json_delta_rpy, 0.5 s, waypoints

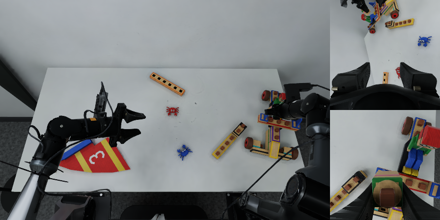R 322 -412 180, 35 -2 -93, 5 -100 4, 31. L 230 92 282, 29 -81 -52, -58 28 -77, 53. Camera -4 14 884, 42 -1 -91, 1 -100 1

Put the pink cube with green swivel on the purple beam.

{"right": {"position": {"x": -63.2, "y": -32.1, "z": -30.3}, "rotation": {"roll": 1.6, "pitch": 4.4, "yaw": -14.5}, "grip": 0.16}, "left": {"position": {"x": 0.0, "y": 0.0, "z": -0.3}, "rotation": {"roll": 0.1, "pitch": 0.0, "yaw": -0.1}, "grip": 0.52}}
